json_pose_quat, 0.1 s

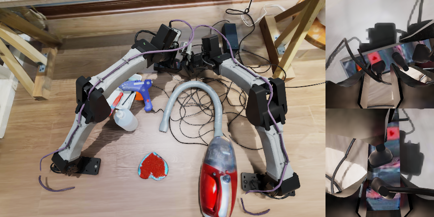R 506 -17 19, 10 89 -45, 99 -11 0, 44. L 511 41 67, 59 -25 -77, -38 -92 0, 33. Camera 58 -3 720, 31 7 -95, 9 -99 -4
{"right": {"position": [0.506, -0.017, 0.019], "rotation": [0.350, -0.634, -0.568, -0.391], "gripper": 0.044}, "left": {"position": [0.511, 0.041, 0.067], "rotation": [0.068, 0.922, -0.184, 0.333], "gripper": 0.033}}

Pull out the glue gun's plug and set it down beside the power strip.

{"right": {"gripper": 0.000}, "left": {"position": [0.514, 0.046, 0.058], "rotation": [0.065, 0.925, -0.188, 0.324], "gripper": 0.032}}
